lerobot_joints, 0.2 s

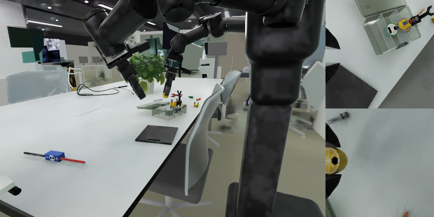R joints -106 -41 121 -83 69 -51 10, 519 -235 68, 22 13 -97, -51 86 0, 42. L joints -98 46 -114 -72 31 -29 -73, 463 183 142, -25 -43 -87, -72 68 -13, 21. Camera 89 833 297, 38 -89 -28, -92 -39 -1
{"right_j1.pos": -105.6, "right_j2.pos": -41.0, "right_j3.pos": 121.0, "right_j4.pos": -82.7, "right_j5.pos": 68.7, "right_j6.pos": -51.4, "right_j7.pos": 9.6, "right_grip.pos": 44, "left_j1.pos": -98.3, "left_j2.pos": 46.1, "left_j3.pos": -114.4, "left_j4.pos": -72.3, "left_j5.pos": 31.0, "left_j6.pos": -29.2, "left_j7.pos": -73.0, "left_grip.pos": 22}

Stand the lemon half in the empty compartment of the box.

{"right_j1.pos": -107.5, "right_j2.pos": -39.3, "right_j3.pos": 120.0, "right_j4.pos": -86.1, "right_j5.pos": 68.5, "right_j6.pos": -52.8, "right_j7.pos": 9.8, "right_grip.pos": 32, "left_j1.pos": -98.3, "left_j2.pos": 46.1, "left_j3.pos": -114.4, "left_j4.pos": -72.3, "left_j5.pos": 31.0, "left_j6.pos": -29.2, "left_j7.pos": -73.0, "left_grip.pos": 23}
